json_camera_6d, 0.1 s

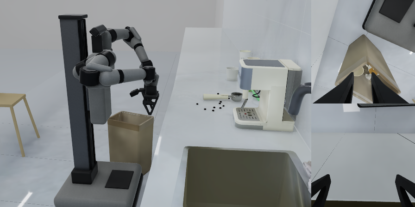R -23 34 1621, 0 94 33, 13 -33 94, 89. L -53 -7 2026, -7 93 35, -95 5 -31, 23. Camera 573, 0 -94 -34
{"right": {"position": [-0.023, 0.034, 1.621], "rotation": [-0.991, -0.045, 0.125, 0.133, -0.326, 0.936], "gripper": 0.089}, "left": {"position": [-0.053, -0.007, 2.026], "rotation": [0.311, 0.352, -0.883, -0.948, 0.050, -0.314], "gripper": 0.023}}

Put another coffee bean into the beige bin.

{"right": {"position": [-0.023, 0.034, 1.621], "rotation": [-0.991, -0.045, 0.125, 0.133, -0.326, 0.936], "gripper": 0.089}, "left": {"position": [-0.036, -0.022, 1.969], "rotation": [0.295, 0.254, -0.921, -0.955, 0.041, -0.294], "gripper": 0.024}}
